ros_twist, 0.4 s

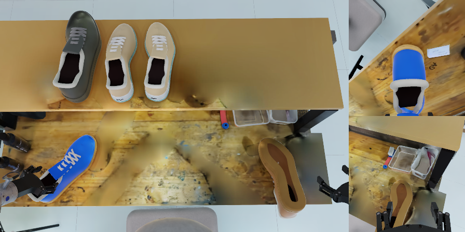R 249 -433 274, 75 30 -58, 37 -93 0, 69. L 271 388 127, 36 -33 -87, 67 74 0, 69. Camera 151 -7 1118, 31 -1 -95, -1 -100 0

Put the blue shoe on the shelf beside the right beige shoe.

right_twist: {linear: {x: 0.000, y: 0.000, z: 0.000}, angular: {x: 0.00, y: 0.00, z: 0.00}}
right_gripper: {position: 0.069}
left_twist: {linear: {x: 0.000, y: 0.009, z: -0.046}, angular: {x: 0.00, y: -0.01, z: 0.03}}
left_gripper: {position: 0.069}
